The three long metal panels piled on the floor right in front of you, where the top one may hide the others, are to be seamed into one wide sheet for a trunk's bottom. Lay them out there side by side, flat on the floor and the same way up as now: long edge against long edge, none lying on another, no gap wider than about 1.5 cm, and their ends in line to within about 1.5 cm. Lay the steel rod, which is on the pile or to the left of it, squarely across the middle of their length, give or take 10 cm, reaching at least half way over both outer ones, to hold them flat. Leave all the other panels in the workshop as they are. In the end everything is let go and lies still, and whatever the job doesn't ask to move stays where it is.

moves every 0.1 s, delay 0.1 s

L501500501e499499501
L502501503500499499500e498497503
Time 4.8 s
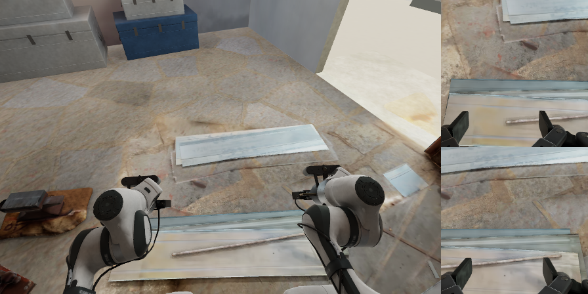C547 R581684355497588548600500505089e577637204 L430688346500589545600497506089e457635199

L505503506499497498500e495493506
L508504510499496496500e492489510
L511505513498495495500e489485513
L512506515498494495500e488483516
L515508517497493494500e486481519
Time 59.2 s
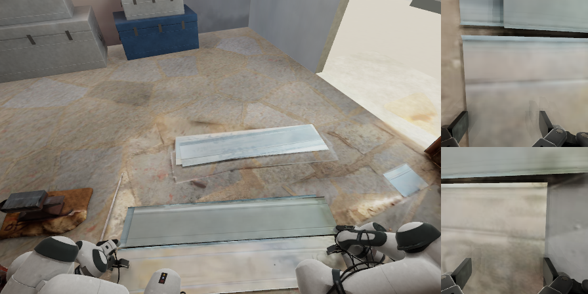C547 R656819338480598499598520506090e643655286 L358820320521598501598479506090e376654276

R486502508 L515500506
R486502508499499502500 L515500505
R486502508 L515500505
R486503508 L515500505499499498500
R486503509 L515500507
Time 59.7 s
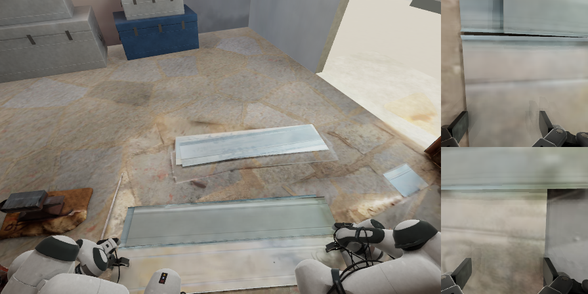C547 R656819341480598498598520506090e643656288 L358820321521598501598479507090e377654277

R486503510 L515500507
R485502509 L515500505
R485501505499500503500 L515501502
R486501502499500503500 L515501501
R486501501499500503500 L515501501
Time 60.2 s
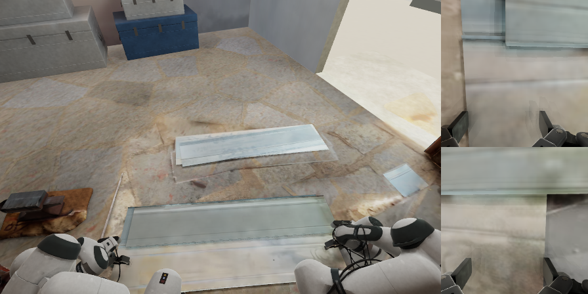C547 R656819345480598498598520507090e643657290 L358820323520598501598480507090e377654278

R486502501 L515500501
R486502501 L515500501
R486501501 L515500501
R486501501 L515500501
R486501501 L515500501
R486501501 L515500501
R486501501 L515500501
R486501501 L515500501
R486501501 L515500501
R486501501 L515500501
R493501501 L508500501
R500501502 L502500500
R506499502 L496497500
R512497502 L490495500
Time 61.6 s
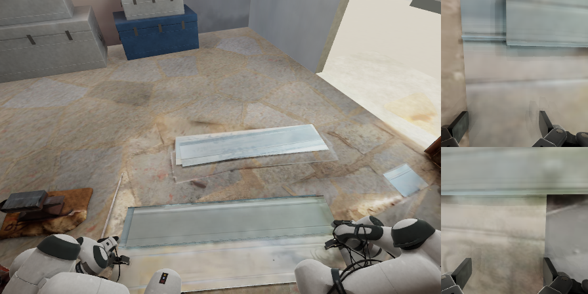C547 R656819345478598498597522507089e643657289 L358820323522598501597478507089e377654277

R512486504 L490484501
R506475506 L496473503500499499500
R500478508501509500500 L507476507500491499500
R496489507500517500500 L514487509500483500500
R493501509501519501500 L521500513501481500500
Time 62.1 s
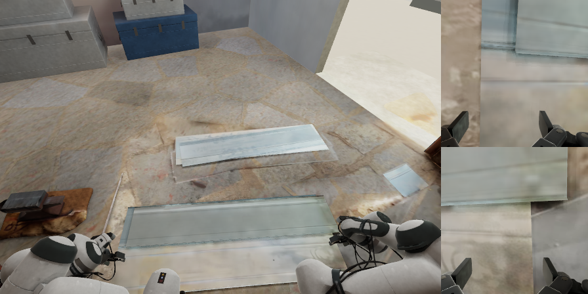C547 R659811347478598500597522498089e642653287 L355811325523597503596477516089e379649275

R494501512500519500500 L521501515501481501500
R495499514500519500500 L518498514500481501500
R493500512500519499500 L519497513500481501500
R494500512500520499500 L520498513500481500500
R494500511500519499500 L519499513500481500500
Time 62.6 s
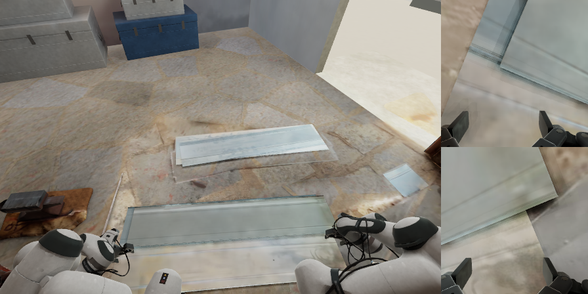C547 R656811353479597508590523464089e640652289 L366812333520597511584477549089e381647280

R493499513500519500500 L519499513500481500500
R494499512500519500500 L519498514500481501500
R494500511500519500500 L520497514499481501500
R494500512500519499500 L520498513499481501500
R494500512500519499500 L519498513500481501500
